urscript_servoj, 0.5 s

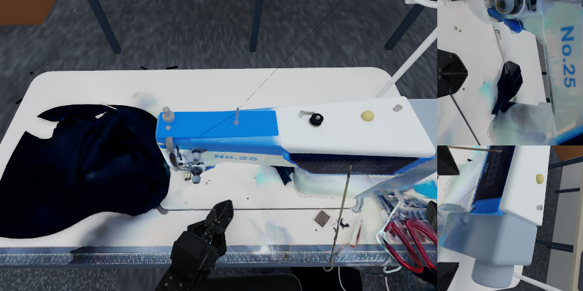R joints 62 -9 -47 -160 -29 41 28, 269 -337 203, 79 20 -58, 27 -96 3, 108. L joints 42 17 -22 -124 -8 9 -3, 280 25 46, 79 -47 -40, -52 -86 0, 0. Camera 157 39 571, 47 1 -88, -1 -100 -1
servoj([1.0894, -0.1518, -0.8139, -2.7947, -0.5030, 0.7210, 0.4970]) # right
rq_move(0) # right
servoj([0.7368, 0.2934, -0.3917, -2.1600, -0.1326, 0.1572, -0.0531]) # left
rq_move(255) # left

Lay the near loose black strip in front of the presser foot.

servoj([0.5735, 0.2380, -0.5879, -2.0264, -0.1463, 0.1934, 0.1190]) # left
